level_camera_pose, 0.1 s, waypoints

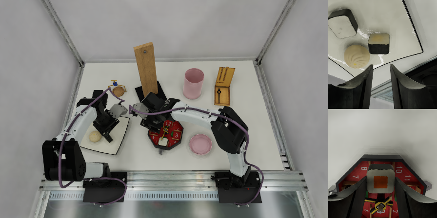R -77 882 402, -49 86 11, 22 0 97, 41. L -311 871 368, 6 100 5, 70 -1 -71, 27. Camera 970, -3 87 49, 100 3 0
R481720350451586511522500597041 L422718342506600505570499429027

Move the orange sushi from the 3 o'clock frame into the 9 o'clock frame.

R481723350452587511523500597000 L422718342506600504571499429027
